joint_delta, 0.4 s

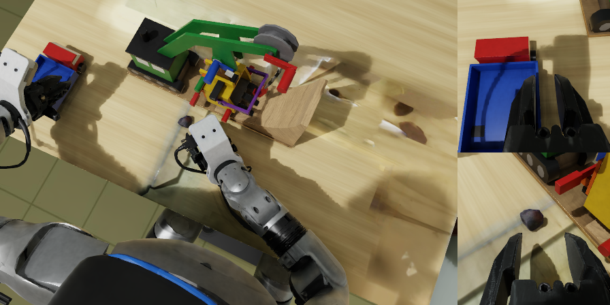R joints -32 -6 63 11 35 23 -11, 254 129 31, 47 73 -50, 84 -55 -1, 42. L joints 28 80 -10 26 -79 -11 -32, 222 408 62, 82 -4 -58, -4 -100 2, 19. Camera 107 -5 712, 19 9 -98, 43 -90 0

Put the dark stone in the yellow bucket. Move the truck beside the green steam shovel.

R493509504499495499500501 L501502500507500500501501
